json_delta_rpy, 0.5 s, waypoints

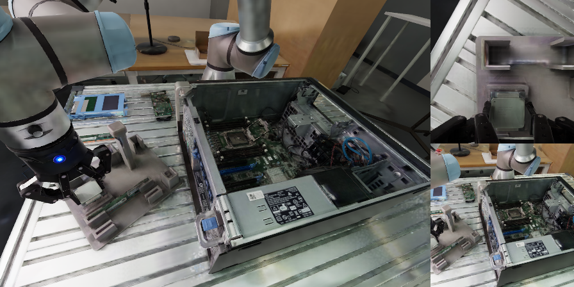R 433 439 42, 0 -1 -100, -87 -50 0, 44. Camera 270 684 415, -28 -63 -72, -95 29 12

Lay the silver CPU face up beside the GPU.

{"arm": {"position": {"x": 1.0, "y": 1.1, "z": 23.7}, "rotation": {"roll": 0.1, "pitch": -0.2, "yaw": 0.0}, "grip": 0.05}}
